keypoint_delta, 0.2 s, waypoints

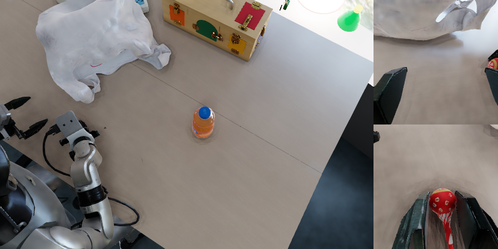R -320 949 298, -44 57 69, 85 1 53, 26. L -420 910 329, 73 25 64, 66 0 -75, 82. Camera 971, 0 95 30, 100 0 0

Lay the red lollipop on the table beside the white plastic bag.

R496508501520495516476494489 L500500500500500500501500500
